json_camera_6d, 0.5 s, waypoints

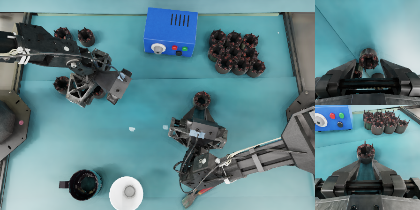R 123 18 680, 22 -75 63, 97 23 -7, 29. L -178 -49 687, 1 28 96, -43 87 -24, 63. Camera 677, 0 -28 -96
{"right": {"position": [0.123, 0.018, 0.680], "rotation": [0.085, -0.626, -0.775, 0.971, 0.225, -0.075], "gripper": 0.029}, "left": {"position": [-0.178, -0.049, 0.687], "rotation": [0.903, 0.410, -0.130, -0.430, 0.869, -0.243], "gripper": 0.063}}

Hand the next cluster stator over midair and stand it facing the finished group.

{"right": {"position": [0.133, 0.000, 0.685], "rotation": [0.084, -0.629, -0.773, 0.974, 0.217, -0.071], "gripper": 0.028}, "left": {"position": [-0.177, -0.049, 0.686], "rotation": [0.902, 0.412, -0.127, -0.431, 0.869, -0.242], "gripper": 0.020}}
